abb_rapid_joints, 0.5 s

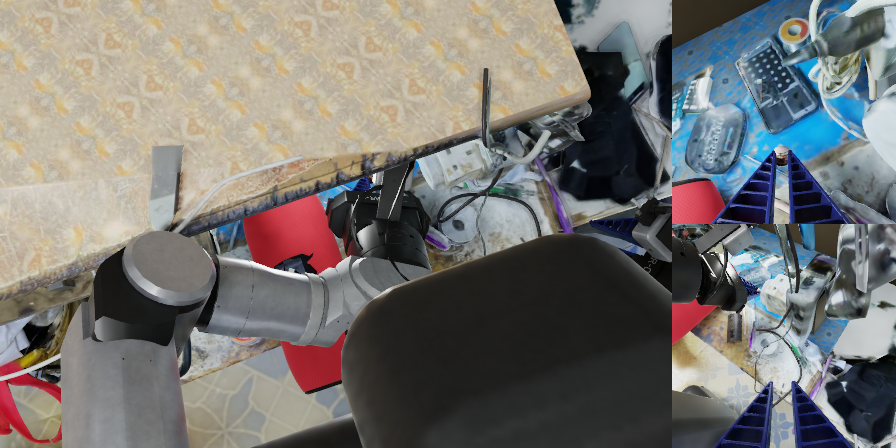R joints -13 -113 95 -144 91 39 45, 165 -262 202, 62 45 -64, 58 -81 0, 18. L joints -69 11 -106 -95 6 82 -13, 329 -70 60, 71 -18 -68, -39 -91 -17, 13. Camera 129 48 1107, 15 -5 -99, -33 -94 0
T_ROB_R: MoveAbsJ [-13.4,-113.5,94.8,-144.4,90.7,39.1,45.1], vmax, fine, tool0;
T_ROB_R: g_MoveTo 18.4;
T_ROB_L: MoveAbsJ [-68.6,10.6,-106.4,-95.3,6.0,82.5,-13.2], vmax, fine, tool0;
T_ROB_L: g_MoveTo 12.6;

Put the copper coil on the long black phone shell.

T_ROB_R: g_MoveTo 17.9;
T_ROB_L: MoveAbsJ [-60.2,11.3,-104.2,-82.0,-11.6,71.2,-10.1], vmax, fine, tool0;
T_ROB_L: g_MoveTo 0.0;
